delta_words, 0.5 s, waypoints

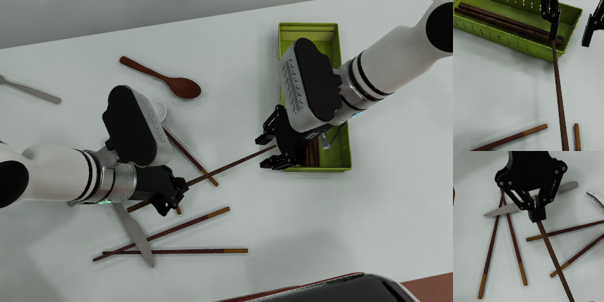R 61 640 265, -49 87 -7, -16 -1 99, 31. L -72 671 219, 45 86 22, 44 0 -90, 6. Camera 781, 0 92 38, 100 0 0

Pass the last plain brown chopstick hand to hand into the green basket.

R left 6 near 10 ccw 7 open 1 L right 17 up 3 near 1 cw 8 close 6
